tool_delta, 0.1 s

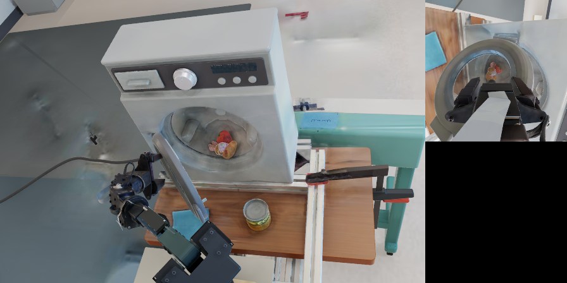R -296 631 493, 15 62 77, 11 -78 61, 48. Camera 923, -20 74 64, 97 26 0

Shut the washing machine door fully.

R464516517489498502501
